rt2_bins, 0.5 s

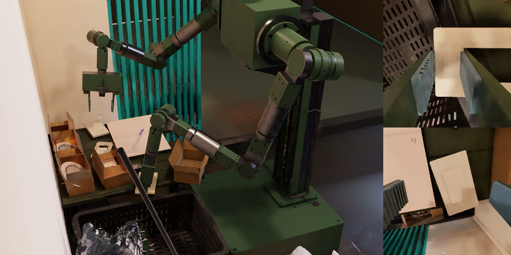R 600 -335 117, 14 15 -98, 98 -16 12, 86. L 546 118 19, 19 -7 -98, -39 -92 -1, 25. Base. Camera 883 1507 1128, -30 -80 -52, -94 35 0

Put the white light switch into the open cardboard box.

0 148 131 121 147 145 194 0 128 128 128 128 128 128 219 128 128 128
